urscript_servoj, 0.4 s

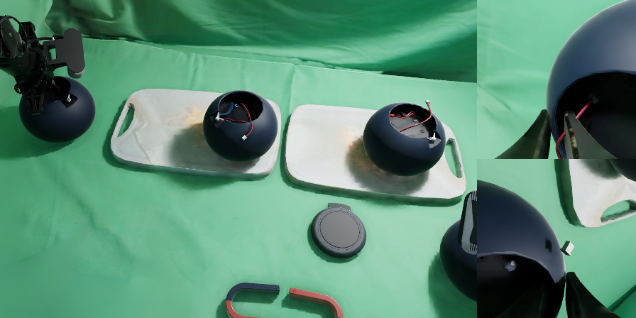R joints -5 89 -44 5 16 -97, 364 -314 96, 56 -3 -82, 82 -4 57, 12. L joints 20 122 -102 1 38 90, 527 486 99, 53 19 -83, -78 -27 -56, 10. Camera 18 17 615, 59 11 -80, 18 -98 0
servoj([-0.0812, 1.5592, -0.7728, 0.0907, 0.2805, -1.6869]) # right
rq_move(223) # right
servoj([0.3489, 2.1375, -1.7844, 0.0124, 0.6583, 1.5735]) # left
rq_move(230) # left

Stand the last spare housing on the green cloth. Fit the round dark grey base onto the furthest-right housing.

servoj([-0.0820, 1.5568, -0.7765, 0.0904, 0.2858, -1.6875]) # right
rq_move(192) # right
servoj([0.3503, 2.1339, -1.7836, 0.0112, 0.6597, 1.5756]) # left
rq_move(192) # left
